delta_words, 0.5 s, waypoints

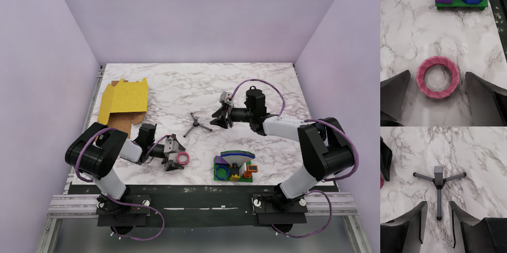R 104 734 442, -92 32 24, 26 0 97, 33. L -29 825 297, 95 29 -5, -5 0 -100, 81. Camera 848, 0 88 48, 100 0 0

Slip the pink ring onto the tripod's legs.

R right 1 up 1 away 1 tipaway 0 open 1 L right 0 tipaway 0 close 40
